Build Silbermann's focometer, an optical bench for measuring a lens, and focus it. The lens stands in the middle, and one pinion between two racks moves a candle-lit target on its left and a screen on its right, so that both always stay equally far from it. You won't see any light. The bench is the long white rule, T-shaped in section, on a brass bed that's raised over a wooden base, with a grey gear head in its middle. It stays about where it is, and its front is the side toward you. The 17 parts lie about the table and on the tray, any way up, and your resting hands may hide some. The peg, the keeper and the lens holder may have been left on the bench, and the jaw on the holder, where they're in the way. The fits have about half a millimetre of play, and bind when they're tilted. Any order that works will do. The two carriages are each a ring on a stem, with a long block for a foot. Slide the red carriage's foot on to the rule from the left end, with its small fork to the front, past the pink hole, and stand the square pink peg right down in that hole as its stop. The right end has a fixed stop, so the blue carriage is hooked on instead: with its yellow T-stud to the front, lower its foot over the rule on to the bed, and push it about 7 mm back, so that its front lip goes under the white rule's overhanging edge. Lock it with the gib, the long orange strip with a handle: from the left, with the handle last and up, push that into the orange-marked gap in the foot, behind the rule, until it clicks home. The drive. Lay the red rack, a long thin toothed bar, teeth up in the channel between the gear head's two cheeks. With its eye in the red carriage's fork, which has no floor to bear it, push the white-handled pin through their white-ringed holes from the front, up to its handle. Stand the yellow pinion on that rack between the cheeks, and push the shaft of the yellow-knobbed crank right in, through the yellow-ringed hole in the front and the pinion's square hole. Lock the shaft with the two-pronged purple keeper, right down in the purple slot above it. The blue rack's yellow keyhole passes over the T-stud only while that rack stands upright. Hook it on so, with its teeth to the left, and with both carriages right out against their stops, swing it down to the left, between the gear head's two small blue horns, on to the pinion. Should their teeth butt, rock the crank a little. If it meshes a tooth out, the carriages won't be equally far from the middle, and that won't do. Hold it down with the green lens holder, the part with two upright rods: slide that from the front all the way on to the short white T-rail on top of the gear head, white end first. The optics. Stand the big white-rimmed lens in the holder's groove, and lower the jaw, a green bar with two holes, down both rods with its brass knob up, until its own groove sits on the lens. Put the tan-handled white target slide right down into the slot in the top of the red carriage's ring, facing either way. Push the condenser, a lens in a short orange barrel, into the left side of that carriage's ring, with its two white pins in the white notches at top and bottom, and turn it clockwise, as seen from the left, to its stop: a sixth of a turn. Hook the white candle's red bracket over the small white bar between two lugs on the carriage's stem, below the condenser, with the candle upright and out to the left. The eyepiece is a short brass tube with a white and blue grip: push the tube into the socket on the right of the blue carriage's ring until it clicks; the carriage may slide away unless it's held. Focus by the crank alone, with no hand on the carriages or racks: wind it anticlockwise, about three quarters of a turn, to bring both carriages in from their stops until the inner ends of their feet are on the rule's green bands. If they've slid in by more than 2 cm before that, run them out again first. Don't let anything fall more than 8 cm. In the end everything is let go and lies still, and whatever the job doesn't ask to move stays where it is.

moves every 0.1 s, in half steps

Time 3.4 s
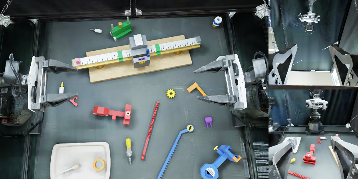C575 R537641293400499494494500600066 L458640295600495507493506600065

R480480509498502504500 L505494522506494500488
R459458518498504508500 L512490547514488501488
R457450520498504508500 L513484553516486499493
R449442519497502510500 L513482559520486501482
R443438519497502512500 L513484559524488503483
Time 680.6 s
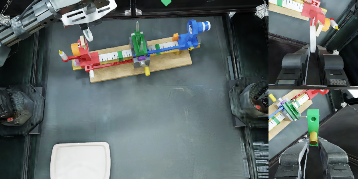C575 R520626358434575495429439535015 L460647341468593516416480450008

R507520514479510511490 L562512511501514490493
R511526521475512515490 L575518516501518488493
R509522516484508509490 L552510509500512492493
R505538518480506509490 L552510507502512492493
R505556524474506509490 L562514509503514490493
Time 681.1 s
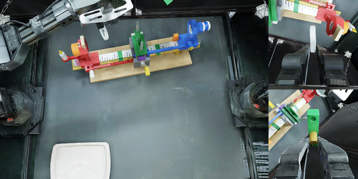C575 R522631360427568491436438546015 L472652345475595519411485458008

R506572534467510510490 L576522510503518488493
R505558528476508505490 L552512505500514492493
R507554524476510507490 L552512503500514492493
R509554524475510511490 L560516505503516488493
R512558531473514513490 L570522508503518488493
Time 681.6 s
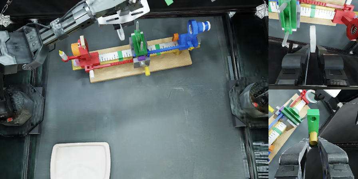C575 R525640365422561486444441558015 L486658348483596522406491468008

R511546529478512507490 L552512501503514490493
R509540522480510507490 L544508498503510490493
R507536518482508507490 L542506498503510490493
R507536518482510507490 L540508500500512492493
R507532518484508507490 L536502498502510492493
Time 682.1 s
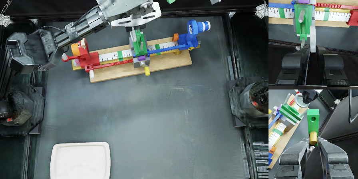C575 R527646368418555487452444567015 L495664349489597523403495475008

R505530514486506505490 L530496498502508492493
R505526514488506505490 L524496495502508494493
R503526512488506503490 L520492497502508494493
R503524512488506503490 L518492495502506494493
R503522512488504503490 L518492495500506494493
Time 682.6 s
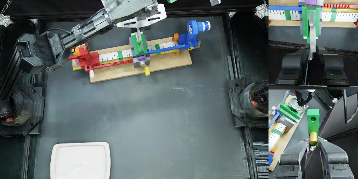C575 R529648370415552488456445571015 L499666350491597524402497478008

R501520510488504503490 L514488493500506494493
R502514508490502501490 L508488494502504496493
R500508504494502502490 L504482496
R500508504 L502482494
R500510504494500502490 L502482494
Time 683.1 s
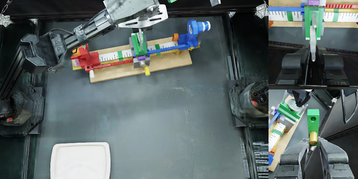C575 R529649371415551488457445572015 L500667350492597524402497479008

R500508504 L502482494
R498508502494500502490 L502482492
R500508504494502502490 L502482494
R498508504494500500490 L502482494
R498506504494500502490 L500482494
R500506504 L500482494
R498506506494502502490 L500482492
R498506504494500500490 L500482492
R498506504494500500490 L500482492
R500506504494502502490 L500482492
R498504506494502502490 L500482492
R498506504494500502490 L500482492
R498506504494500502490 L500482494
R498506504494500502490 L500482494
R498506504 L498482496
